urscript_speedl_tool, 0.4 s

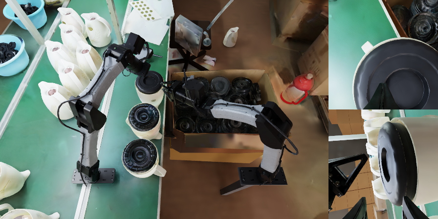R -16 718 529, -76 23 61, 18 97 -14, 37. L -114 701 608, 23 88 42, 88 0 -48, 0. Camera 950, -2 87 49, 100 2 0

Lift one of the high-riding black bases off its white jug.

speedl(in_tool([0.000, 0.011, 0.018, 0.00, 0.00, 0.00]), a=5) # right
rq_move(162) # right
speedl(in_tool([-0.014, -0.005, 0.032, 0.00, -0.01, 0.01]), a=5) # left
rq_move(255) # left
